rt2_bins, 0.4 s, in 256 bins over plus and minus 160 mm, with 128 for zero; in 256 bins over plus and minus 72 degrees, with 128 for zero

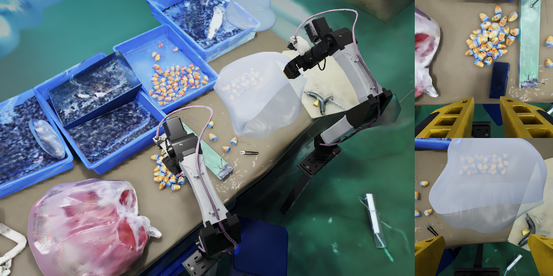R 272 -352 318, 47 0 -88, 1 -100 1, 94. L 258 243 262, 33 -4 -94, 5 -100 6, 29. Camera -168 474 1188, 40 -34 -85, -64 -77 0

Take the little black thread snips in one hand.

0 128 128 128 128 128 128 0 119 49 89 124 138 145 180
